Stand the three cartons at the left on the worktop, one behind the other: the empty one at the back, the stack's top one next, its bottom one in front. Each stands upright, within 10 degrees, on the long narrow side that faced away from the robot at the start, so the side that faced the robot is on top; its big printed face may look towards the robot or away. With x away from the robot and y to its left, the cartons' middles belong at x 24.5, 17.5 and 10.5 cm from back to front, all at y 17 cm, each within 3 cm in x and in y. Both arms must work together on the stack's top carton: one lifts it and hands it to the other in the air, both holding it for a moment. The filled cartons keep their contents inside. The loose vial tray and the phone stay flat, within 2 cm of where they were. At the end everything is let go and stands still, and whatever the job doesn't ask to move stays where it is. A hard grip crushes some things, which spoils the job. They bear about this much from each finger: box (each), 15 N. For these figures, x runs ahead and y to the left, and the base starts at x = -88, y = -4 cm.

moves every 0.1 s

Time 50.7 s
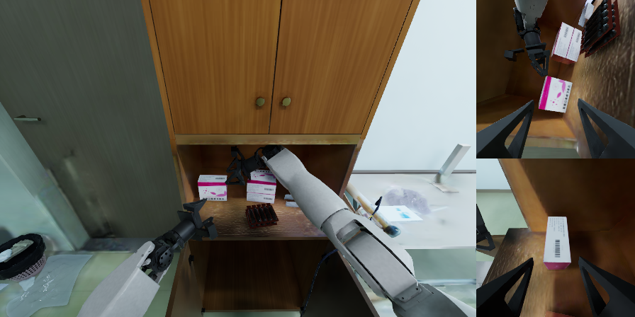C531 R488615403415553502501498600077e572603301 L474621364550511586523594474073e398636222 E500531

R529495500504504502460 L513499514504501502500
R534495498506507501460 L514499516505501504500
R531495496506506501460 L514503515504501504500
R536500497506508500460 L513499515504501502500
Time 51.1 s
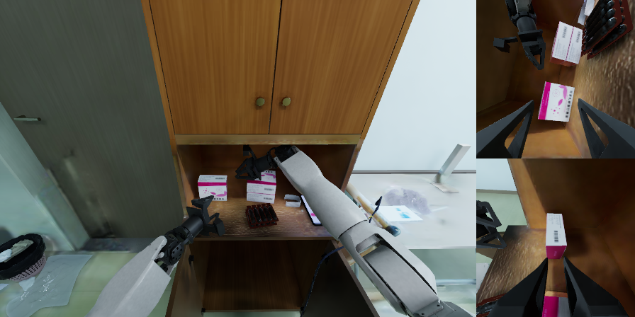C531 R498612402414550512509491599018e582610296 L479622370550509586519596479073e402638228 E500531

R538501497508510499473 L514500516504501503500
R536499494508509499491 L514501516504501503500
R539502497508509498500 L516501516505502503500
R540503500509509496500 L516501517505502503500
